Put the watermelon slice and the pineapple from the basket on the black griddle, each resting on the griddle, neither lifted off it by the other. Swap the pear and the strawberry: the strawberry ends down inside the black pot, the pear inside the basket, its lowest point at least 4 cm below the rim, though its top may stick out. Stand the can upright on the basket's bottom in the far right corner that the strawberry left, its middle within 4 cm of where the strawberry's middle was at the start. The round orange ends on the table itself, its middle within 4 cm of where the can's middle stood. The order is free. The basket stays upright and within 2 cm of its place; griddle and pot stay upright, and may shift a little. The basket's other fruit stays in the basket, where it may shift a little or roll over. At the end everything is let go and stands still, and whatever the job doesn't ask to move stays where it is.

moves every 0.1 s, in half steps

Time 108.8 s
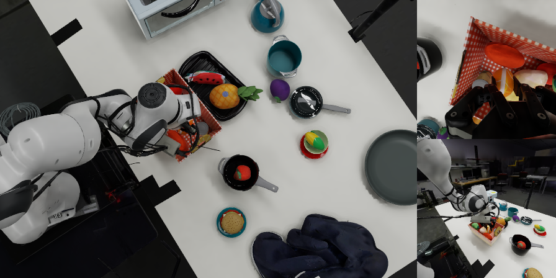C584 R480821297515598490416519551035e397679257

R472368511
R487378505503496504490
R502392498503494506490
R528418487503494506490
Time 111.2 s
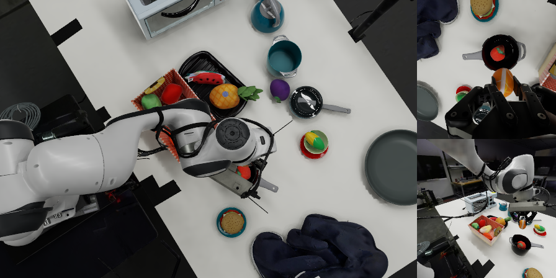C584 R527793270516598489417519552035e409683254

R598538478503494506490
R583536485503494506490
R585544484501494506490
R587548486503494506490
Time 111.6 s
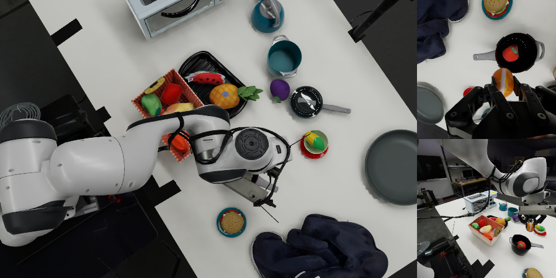C584 R538797264516598489417519552035e418688255

R596554482503494506490
R581548489503494506490
R581558487503494506490
R580566491503494506490
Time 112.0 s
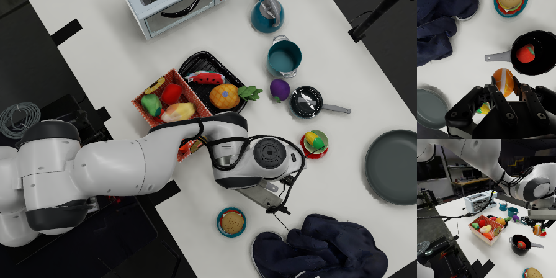C584 R548802259515598488417519552035e427695256

R586576490505494503490
R571566497505492503490
R565578500505492503490
R562588503505492503490
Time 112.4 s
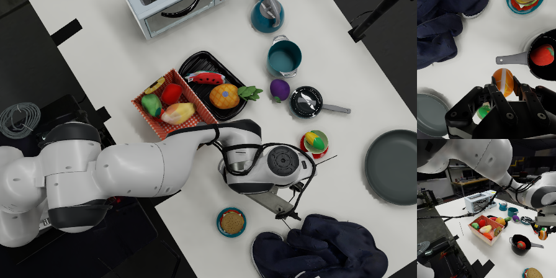C584 R554808255515598488417519552035e434701256

R564598504507492503490
R555584510507492503490
R547584514506492501490
R540580517506492499490
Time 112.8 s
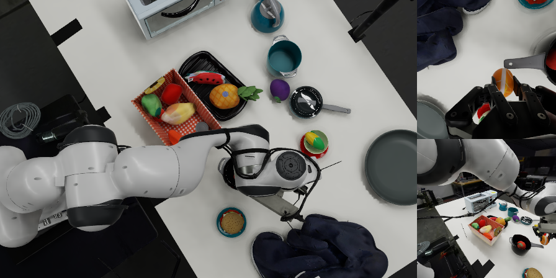C584 R559819252513598487416518552035e440709256

R535576522508492499490
R531572523508492499490
R526566522508494499490
R524558522508494499490
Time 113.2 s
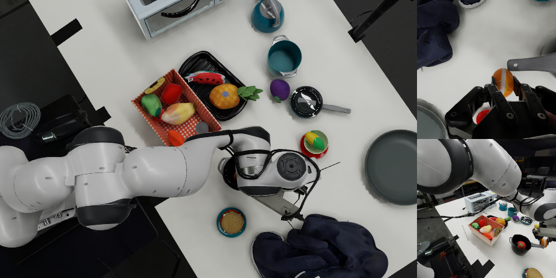C584 R561826252512598487416517552035e443714256

R522550522508494499490
R520542523508492499490
R520540523508492499490
R520542523508492499490
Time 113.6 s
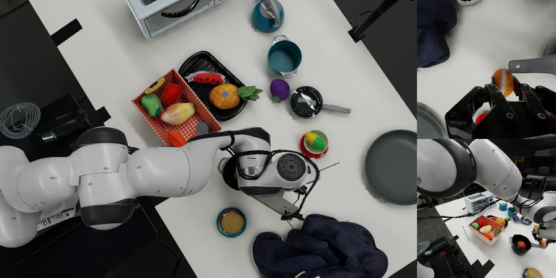C584 R561829252512598488416517552035e444716256

R518544521506494499490
R518544521506494497490
R518538521506494497490
R518532521506494497490
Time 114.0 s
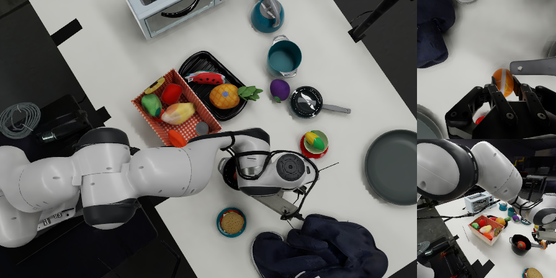C584 R561832252513598487416517552035e445717256

R516528521506494499490
R516524521506494499490
R516524521506494499490
R514524520506494499490
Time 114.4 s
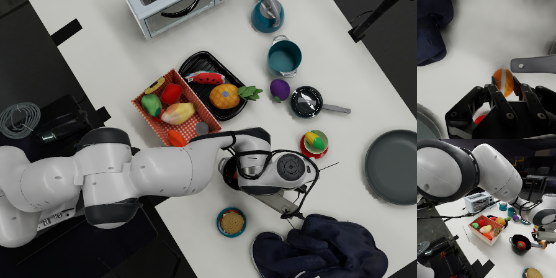C584 R562833254513599489416517551035e446718256

R510518512504496499490
R507510507
R504502501
R502496500
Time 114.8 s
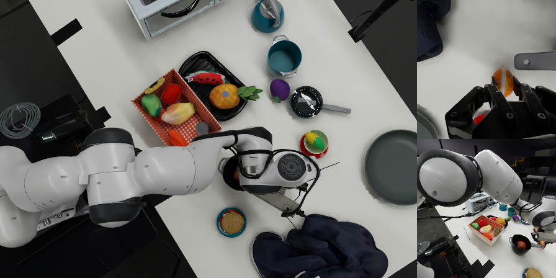C584 R564836255514599491415517550035e447721256

R498496498
R496496499
R494498499
R494498499
R494498499
R494498499
R494498501
R494498501
R494498501
R494498499
R494498499
R494498499
R494498499
R494498499
R496498499
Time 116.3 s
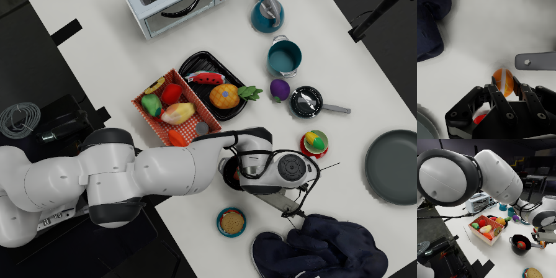C584 R564835255514599491415517550035e447721256

R496496501500500500528
R498496500500500500528
R498496500500500500528
R500498500500500500519
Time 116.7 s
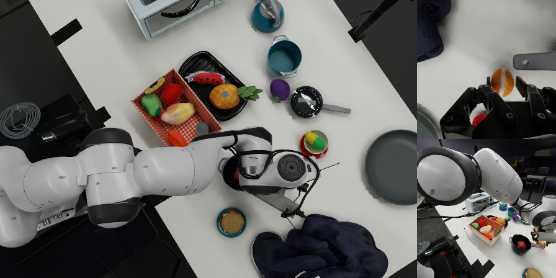C584 R563835255514599491415516550057e447720256

R500498500500500500510
hold
R502484500
R502470500
R500448498
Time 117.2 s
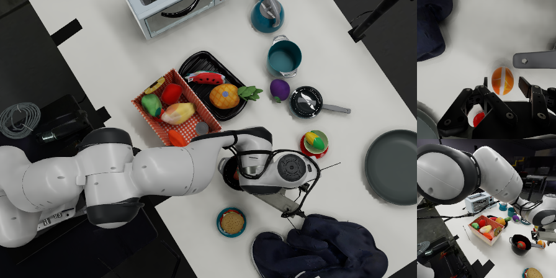C584 R564833255514599491415517550062e446719256

R500434498
R498416498
R495406497
R495416495
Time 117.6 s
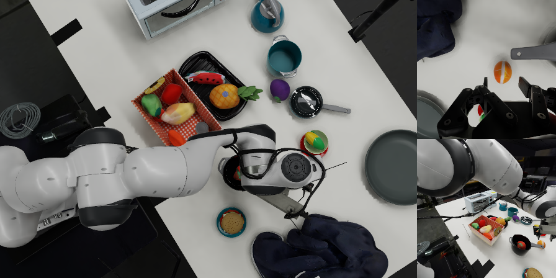C584 R564821256514599492416516551062e443714255

R495430495
R495460493
R497484492
R499500492
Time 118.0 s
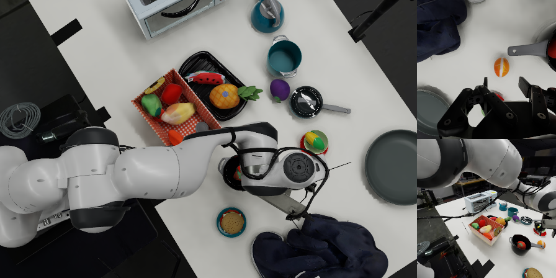C584 R564813256514599493416516551062e441710255

R501506492
R501506492
R502504491
R503502493
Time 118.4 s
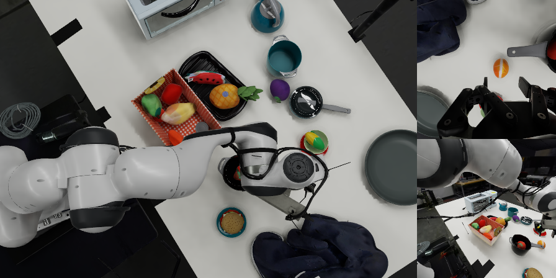C584 R563814255514599492415516551062e441710255

R503502493
R503502495
R504502497
R504502497
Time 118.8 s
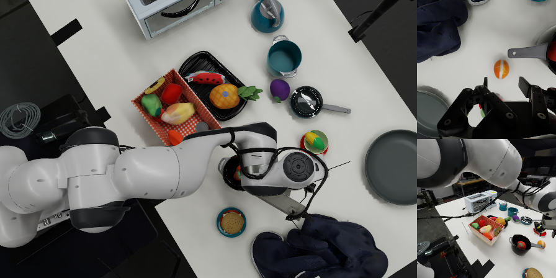C584 R563814255513599491415516550062e441710255

R504502499
R504502499
R504502499
R504502499
R504502499
R504500501
R504500501
R505498503
R504498501
R504500501
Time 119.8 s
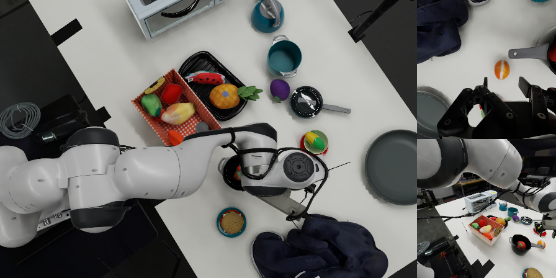C584 R563814255514599491415516550062e441710255

hold
hold
hold
hold
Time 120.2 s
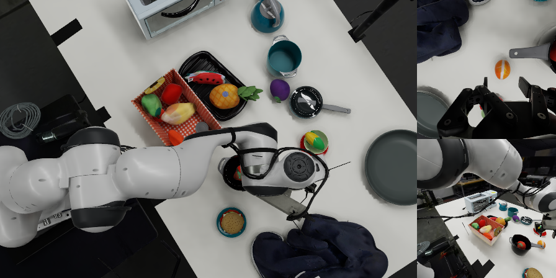C584 R564814255514599491415516550062e441711255

hold
hold
hold
hold
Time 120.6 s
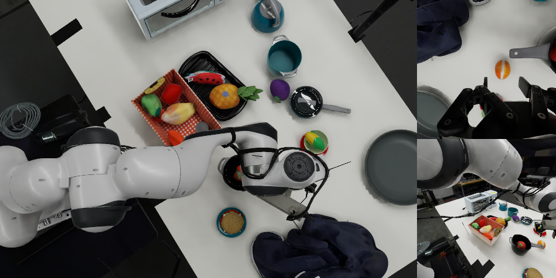C584 R564814255514599491415516550062e441711255

hold
hold
hold
hold
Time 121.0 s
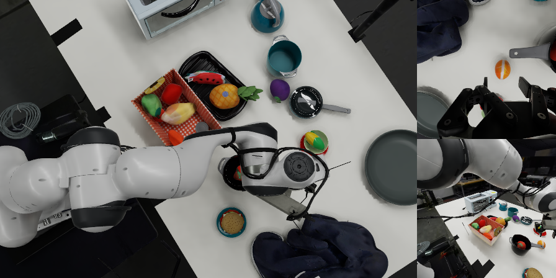C584 R564814255514599491415516550062e441711255

hold
hold
hold
hold
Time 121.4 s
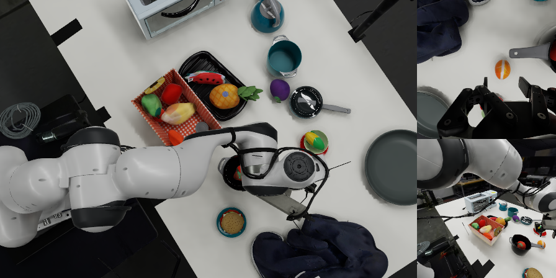C584 R564814255514599491415516550062e441711255

done
